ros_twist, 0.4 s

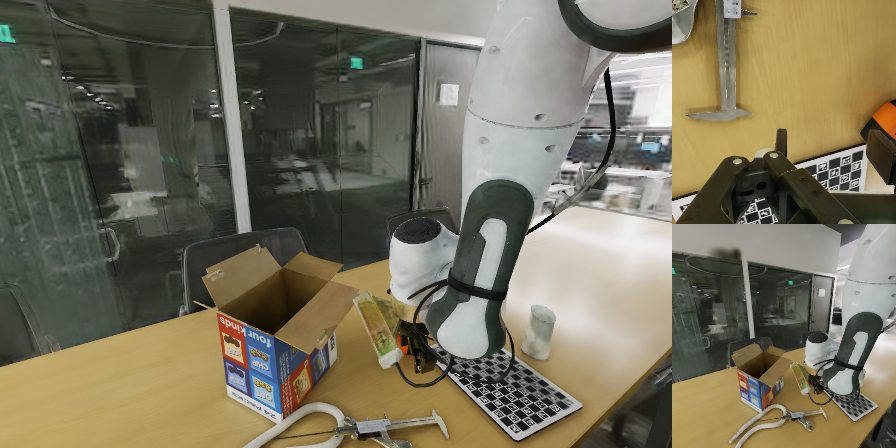R 535 59 126, 26 -20 -94, 95 -12 29, 62. Camera 62 431 608, 88 -38 -30, -40 -91 -3

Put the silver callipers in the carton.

twist: {linear: {x: 0.005, y: 0.119, z: -0.012}, angular: {x: 0.29, y: -0.13, z: 0.08}}
gripper: {position: 0.062}
